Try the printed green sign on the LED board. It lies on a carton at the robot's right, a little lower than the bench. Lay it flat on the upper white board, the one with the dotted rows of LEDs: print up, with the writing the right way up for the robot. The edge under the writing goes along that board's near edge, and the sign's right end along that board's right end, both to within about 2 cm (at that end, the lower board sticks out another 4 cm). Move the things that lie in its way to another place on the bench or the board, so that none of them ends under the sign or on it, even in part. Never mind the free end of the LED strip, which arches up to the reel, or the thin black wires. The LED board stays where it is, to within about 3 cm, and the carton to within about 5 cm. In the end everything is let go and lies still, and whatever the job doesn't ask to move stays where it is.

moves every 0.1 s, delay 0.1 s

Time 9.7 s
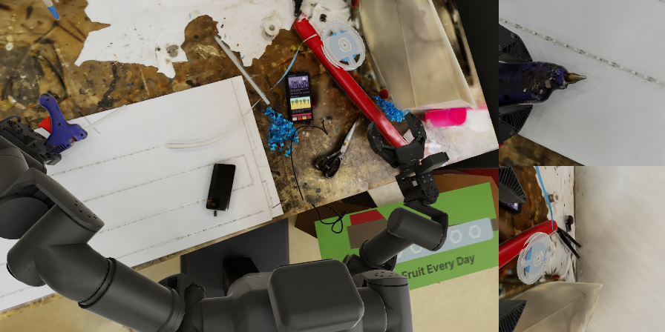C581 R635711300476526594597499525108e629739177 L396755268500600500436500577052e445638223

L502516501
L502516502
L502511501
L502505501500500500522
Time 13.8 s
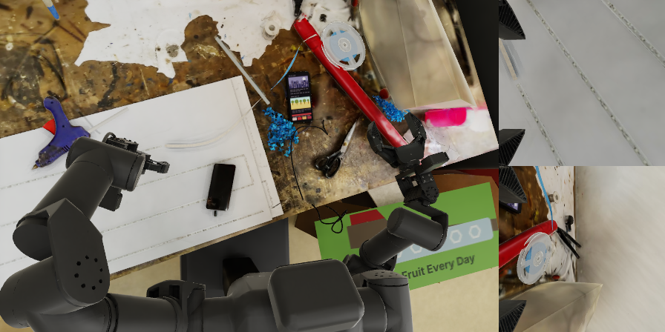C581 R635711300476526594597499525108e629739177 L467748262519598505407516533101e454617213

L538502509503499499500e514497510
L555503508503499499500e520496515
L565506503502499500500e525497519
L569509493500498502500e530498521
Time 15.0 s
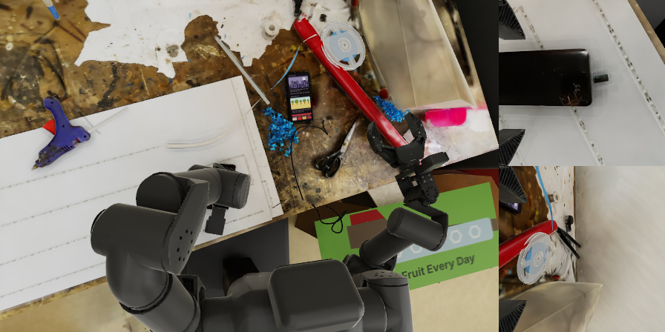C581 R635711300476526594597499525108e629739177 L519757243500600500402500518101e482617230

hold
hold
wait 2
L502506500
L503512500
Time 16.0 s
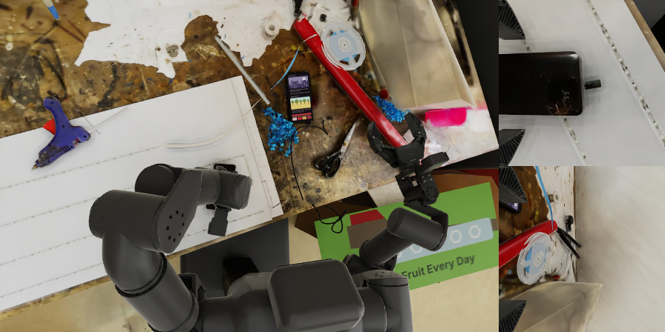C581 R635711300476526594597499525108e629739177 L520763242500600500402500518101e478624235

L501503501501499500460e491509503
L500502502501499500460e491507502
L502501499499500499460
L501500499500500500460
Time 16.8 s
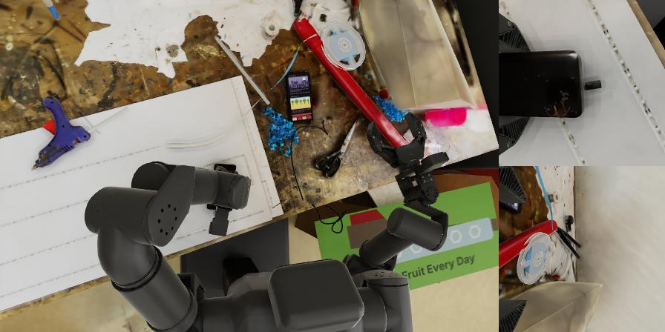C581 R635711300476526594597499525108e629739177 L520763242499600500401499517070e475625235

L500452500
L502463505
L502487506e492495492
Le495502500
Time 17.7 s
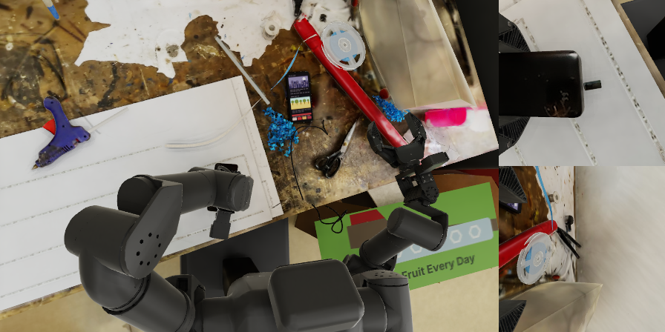C581 R635711300476526594597499525108e629739177 L521752242500600500401500516070e470621230

L503499550505476497490e491511505
L498499571507466496490e487516507
L486499582506457496490e485520508
L470500586504451496490e483523508
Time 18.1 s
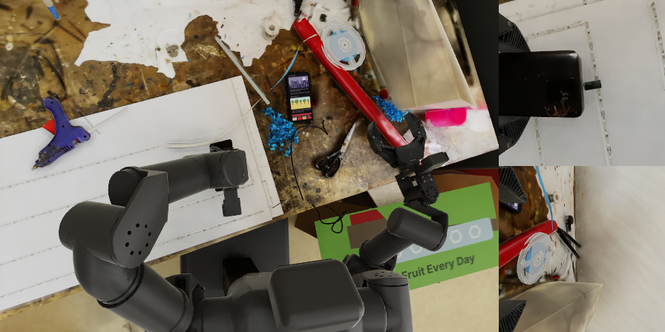C581 R635711300476526594597499525108e629739177 L519751267503600508405505469070e466626231

L453502581502448497490e482525507
L439506568499447498490e482526506
L433509551497448499490e483526504
L434510534495453499490e484524503
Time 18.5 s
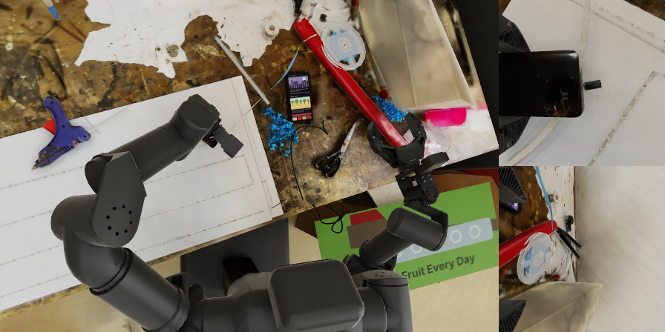C581 R635711300476526594597499525108e629739177 L496753295499600507453506412070e459635234

L443510519495461498490e487520501
L456508511496470498490e490515500
L473505504497482499490e494509500
L489502502499493500490e498504500
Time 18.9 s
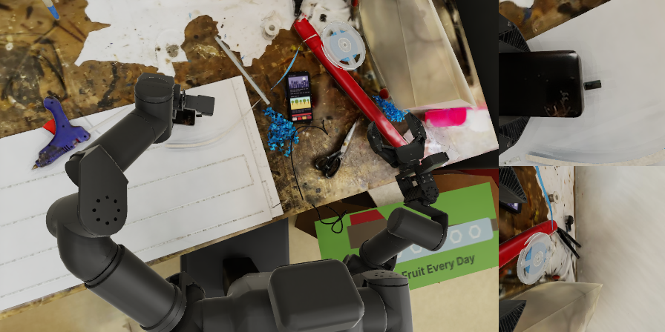C581 R635711300476526594597499525108e629739177 L478757299500600500496500400070e455642234

L498499502
L500499502
L499499502
L499499502
L499499502
L499499502
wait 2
L500505501
L500511501
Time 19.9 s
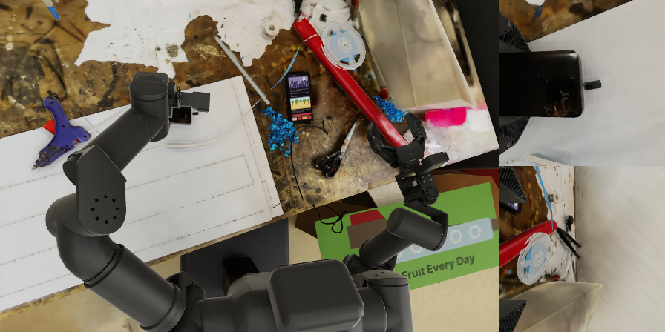C581 R635711300476526594597499525108e629739177 L477757300500600500497500400070e455643235

L500515500
L501515500
L501510500
L501505500500500500522
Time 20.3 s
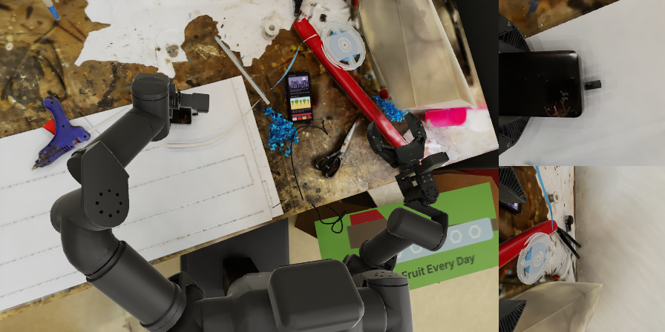C581 R635711300476526594597499525108e629739177 L477762300500600500497500400070e455646236

L501501501500500500522
L501500500500500500520
L500501499499500500509
L500502498
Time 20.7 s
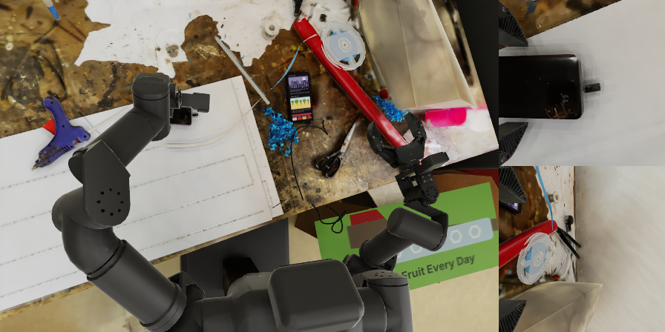C581 R635711300476526594597499525108e629739177 L477762300500600500497500400091e455646236

L500502498
L500502498
L500502498
L500482498
L500462497
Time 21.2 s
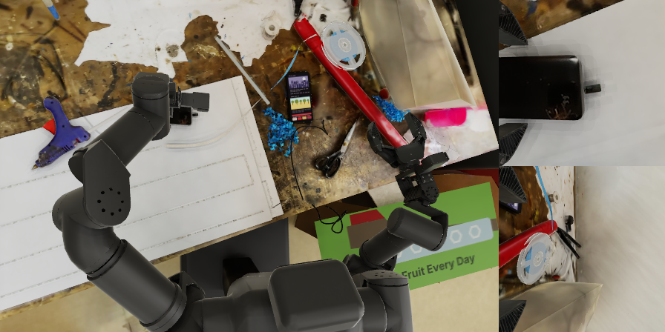C581 R635711300476526594597499525108e629739177 L478760300500600499497499400091e455644235

L501449494501500500517
L502447488500500500517
L502469491500500500514
L500491497501500500507
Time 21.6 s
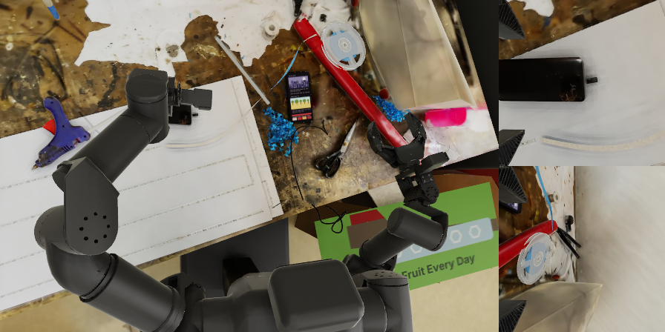C581 R635711300476526594597499525108e629739177 L479742298500600500497500400104e453635230

L499503496
L498502497
L498502497
L498502497
L499503497
L499503497
L499503497
L499503497
L499503498
L499502498
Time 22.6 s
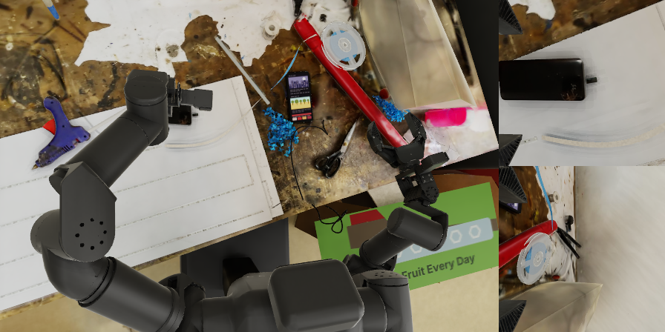C581 R635711300476526594597499525108e629739177 L479741298500600501497501400109e453634228

hold
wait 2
L498501499e498501499
L494503497500498497500e493501495
L490506494501496493500e485502488
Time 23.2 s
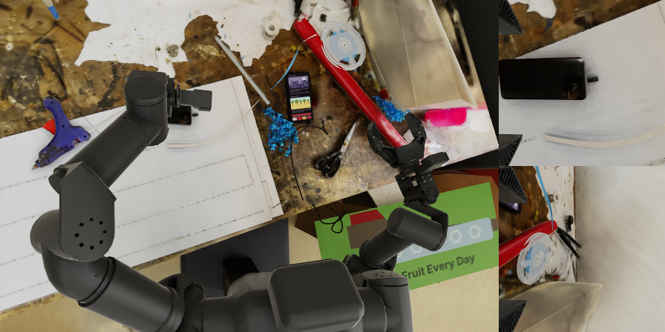C581 R635711300476526594597499525108e629739177 L478742297502600500498501400109e450635226

L485509491503495491500e478504481
L484511487504493488500e472507475
L487513484505490483500e468511469
L493514482506488480500e465516464
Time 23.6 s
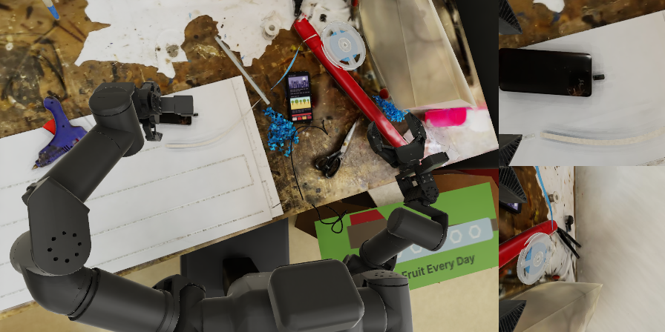C581 R635711300476526594597499525108e629739177 L473746294517598507507506400109e442637219

L501514481507487477500e464522459
L513511482509485472500e466529456
L523506485510482468500e468536453
L533499489511480466500e473545453
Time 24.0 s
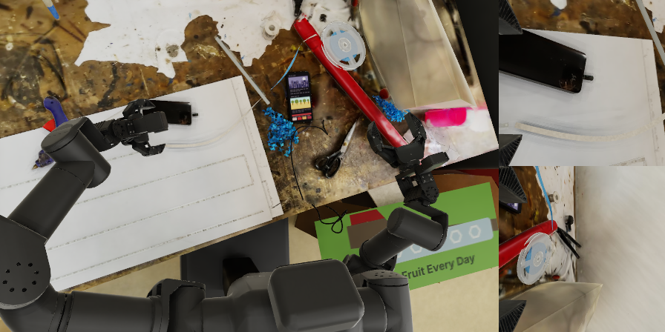C581 R635711300476526594597499525108e629739177 L478750287552581529535511407109e428650201

L541490495511477463500e479553454
L546479500511476459500e487559458
L546470505510475458500e495565463
L543464508507474457500e503569468
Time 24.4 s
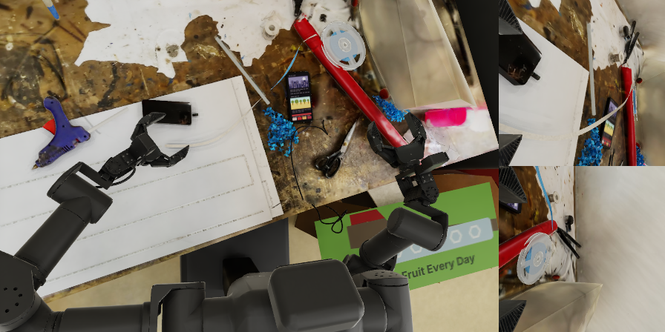C581 R635711300476526594597499525108e629739177 L494743288568537563569496427109e422673184

L541457510504474455500e512572476
L533457510501475454500e520570482
L530463507497477455500e527567491
L529467506494480456500e533563498
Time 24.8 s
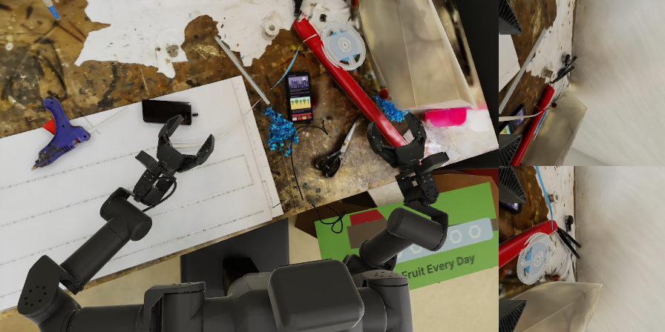C581 R635711300476526594597499525108e629739177 L506728292552499585576456453109e427697176

L529472503492484458500e537557503
L531480500489488461500e540550508
L535486497488492464500e540543511
L538489495487496467500e539536513
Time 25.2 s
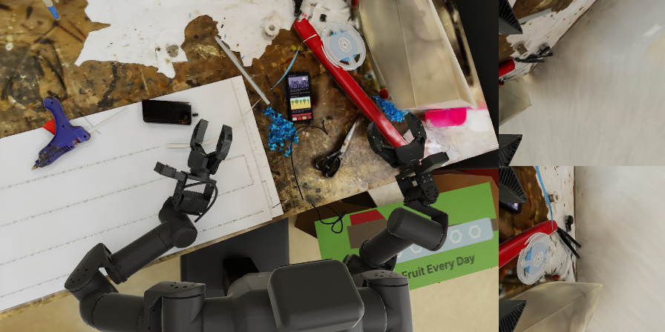C581 R635711300476526594597499525108e629739177 L518718294524489597540410480109e444721178

L538492493487499472500e536528514
L535492492489500477500e532522513
L532495492491502482500e527516511
L525496493494502487500e519511508
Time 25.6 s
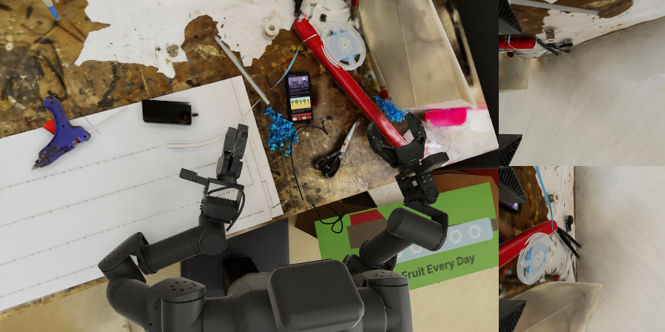C581 R635711300476526594597499525108e629739177 L533716291521498598507400497109e456731182

L514497496496501493500e512506505
L506498498498501497500e505502502
hold
hold
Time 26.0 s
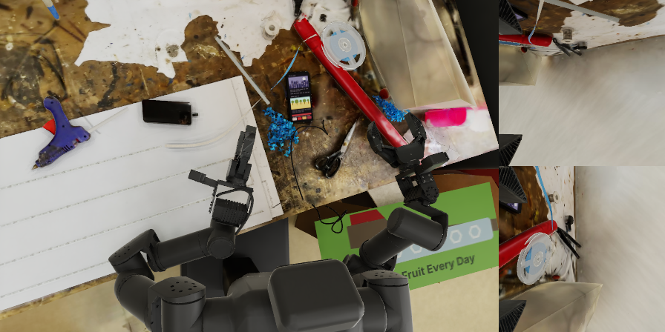C581 R635711300476526594597499525108e629739177 L536716290522501598500400501109e460734184

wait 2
R498503499e500500498
R493510496499497502500e500500491
R485520491497494504500e501499483
R482530486495493505500e501498474
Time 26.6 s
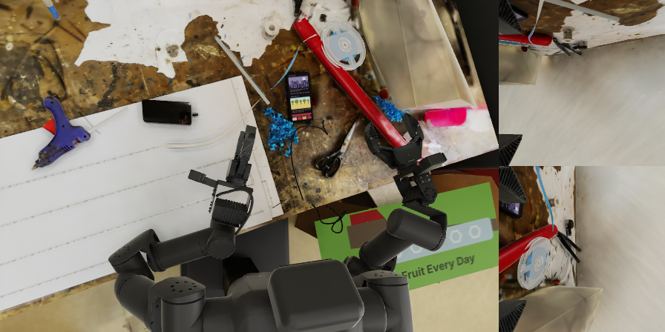C581 R631714298471526592595501530108e629739173 L536715290522500598500400500109e460734184

R478537479494491507500e501496466
R476541472493490510500e501493458
R477541466493491513500e501489453
R479539460493492515500e501485449
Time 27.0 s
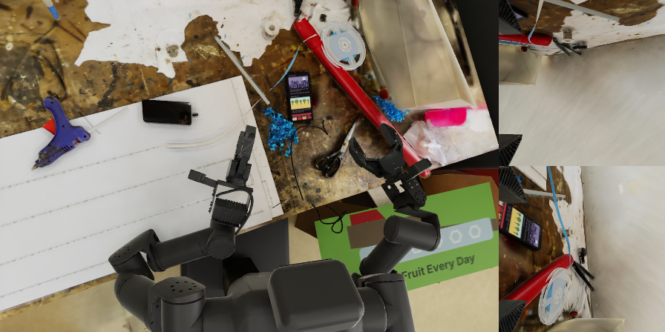C581 R621725290456527586590514542108e629737161 L536715290522500598500400500109e460734184

R485536455492494517500e500480447
R491530453492497519500e500475446
R500523453493501519500e500469446
R510518453493504519500e500465448
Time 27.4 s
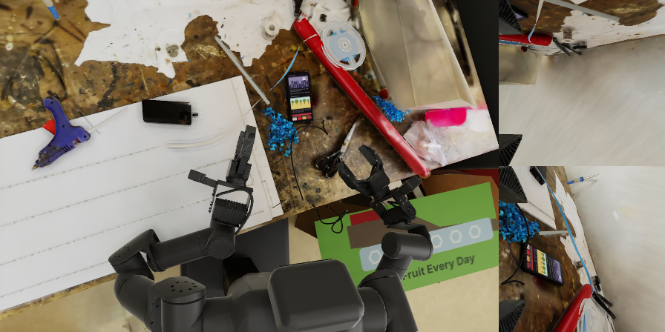C581 R614736271442518579577544547108e630727138 L536715290522500598500400500109e460734184

R519514455493507519500e500461452
R528510458494510518500e500459457
R535508460494512516500e500458462
R539507463494513513500e500459468
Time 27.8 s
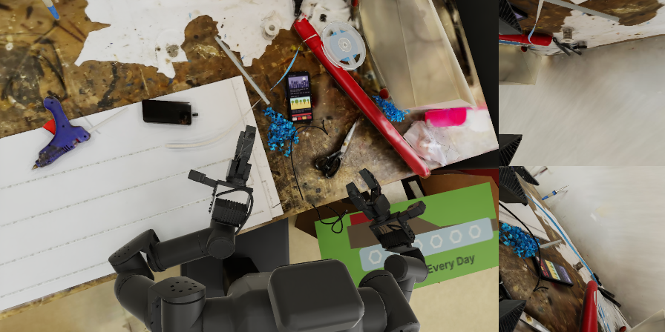C581 R624738255448508585567566534108e630712121 L536715290522500598500400500109e460734184

R540506467495513511500e500461474
R538504471495512509500e500466480
R534504475496511506500e500471485
R527503481497509503500e499478489
